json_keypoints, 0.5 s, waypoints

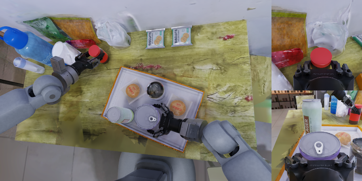R 320 -56 41, 19 87 -46, 98 -22 0, 92. L 613 186 74, 73 -25 -64, -33 -94 0, 58. Camera 310 -203 719, 17 28 -94, 5 -96 -28
{"right": {"points": [297.0, -159.6, 96.1, 265.5, -43.4, 40.8, 375.1, -67.9, 40.8]}, "left": {"points": [525.7, 216.1, 150.8, 600.0, 148.7, 74.1, 625.9, 222.7, 74.2]}}

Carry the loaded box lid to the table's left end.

{"right": {"points": [294.5, -175.7, 103.4, 258.5, -59.0, 46.8, 377.4, -85.7, 47.3]}, "left": {"points": [515.0, 218.7, 161.2, 585.1, 140.7, 83.8, 618.7, 236.8, 84.3]}}
